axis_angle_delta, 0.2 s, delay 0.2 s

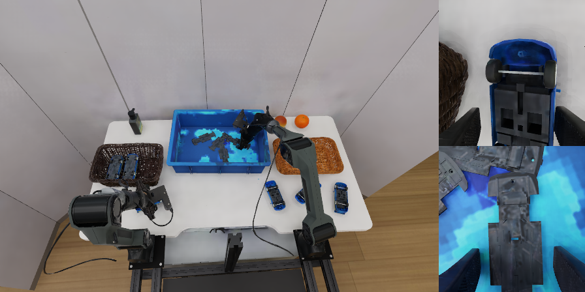R 486 -100 17, 15 33 -93, 88 -47 -3, 61. L 194 308 40, 37 1 -93, -86 -37 -35, 61. Camera -192 35 1018, 55 -2 -84, -4 -100 0

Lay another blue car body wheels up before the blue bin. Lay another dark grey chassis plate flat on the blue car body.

right position: 0.3 0.5 -0.2; rotation: 0.37 -0.74 0.57 1.2; gripper: 6.2
left position: -0.1 0.0 -0.2; gripper: 5.4
